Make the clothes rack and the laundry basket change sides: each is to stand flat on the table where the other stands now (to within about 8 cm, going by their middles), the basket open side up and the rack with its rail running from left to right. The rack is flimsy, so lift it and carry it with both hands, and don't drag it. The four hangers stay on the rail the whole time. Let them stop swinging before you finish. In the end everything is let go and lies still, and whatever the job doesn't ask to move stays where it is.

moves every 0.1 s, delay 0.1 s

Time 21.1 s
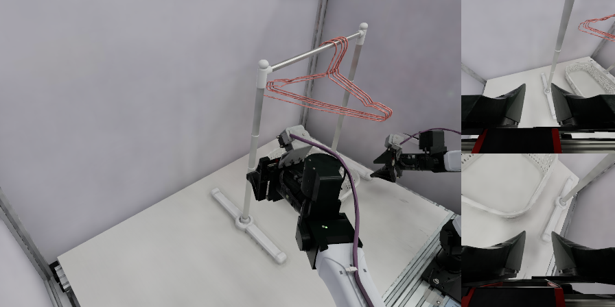C537 R628683466423544546534467588056 L517617388455508589590505544056

R485489472510477480500 L494492462497506496500
R483487474511477481500 L494493462497506496500
R482487474511477482500 L495491462498506496500
R482488474511477482500 L496489461499506497500
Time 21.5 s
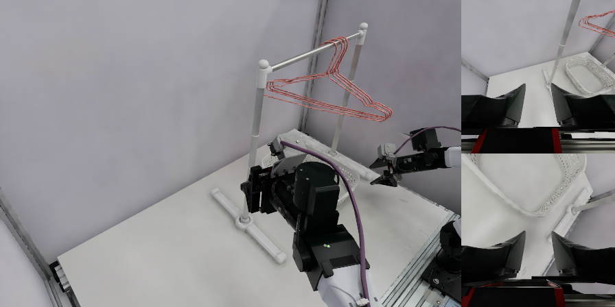C537 R622683457424556532507457590056 L514616377459513590591504541056

R482487475511477483500 L497486461500506497500
R481487477512477484500 L498484461501506497500
R480487478512477485500 L499482461501506498500
R481489479512478486500 L501480464502505499500
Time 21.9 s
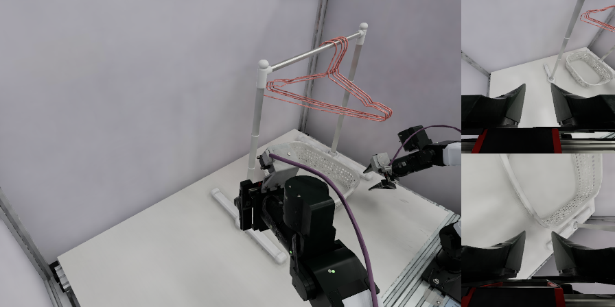C537 R615682449428566520479452585056 L510615366462517591592502538056

R482489483511480488500 L503478468502505499500
R485488487510484490500 L505479473502505500500
R491487494508489494500 L505482481502505501500
R491488496507491496500 L505485485502504501500
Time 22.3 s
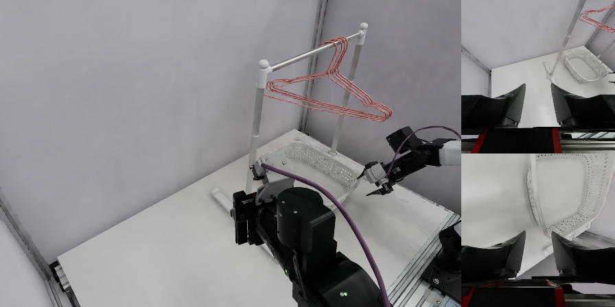C537 R610683442434574512459451577056 L509613358464518592593499536056

R492488498507492497500 L505485486502504502500
R489488497506491498500 L504483485503503502500
R488488497506491498500 L503480485503502503500
R489488498506492499500 L504480485504502504500
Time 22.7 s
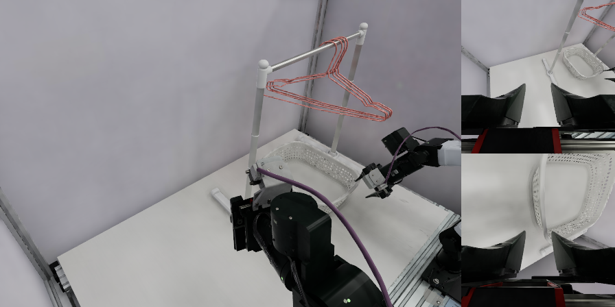C537 R609683441437577510452451572056 L509613355467521592594497534056

R489490497505492499500 L504480486504502504500
R489490497505492498500 L503482487503501504500
R491490499504494499500 L503482489503501504500
R492490502503495500500 L503482492503501504500
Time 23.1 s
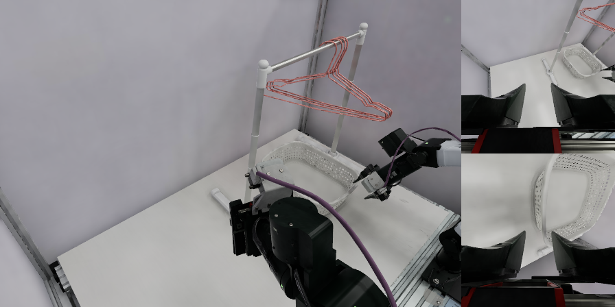C537 R607683439439579509446451568056 L509612353468521592594497533056

R495490504503497502500 L503484494503501504500
R495490503502497502500 L502484494503500504500
R495489503502498502500 L502484495504500504500
R495489503502498502500 L502484495504500504500
